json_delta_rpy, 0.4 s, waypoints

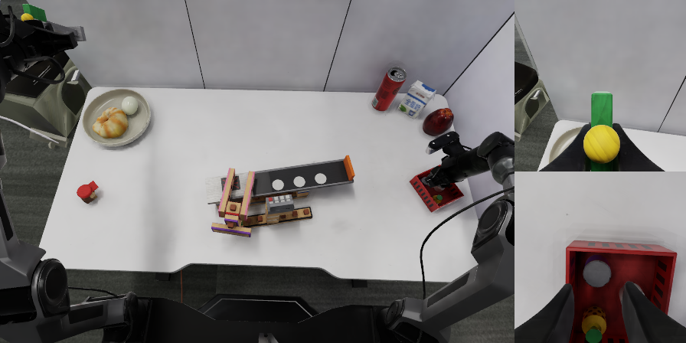R 364 -455 73, 16 9 -98, 52 -86 1, 31. L 408 369 489, 86 16 -48, 16 -99 -3, 10. Camera 2 0 859, 42 3 -91, 4 -100 -1

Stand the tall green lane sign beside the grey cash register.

{"right": {"position": {"x": -0.8, "y": -0.1, "z": -1.8}, "rotation": {"roll": 0.1, "pitch": 0.3, "yaw": 0.0}, "grip": 0.30}, "left": {"position": {"x": -11.0, "y": -170.3, "z": 26.5}, "rotation": {"roll": 5.8, "pitch": -1.5, "yaw": -29.9}, "grip": 0.00}}
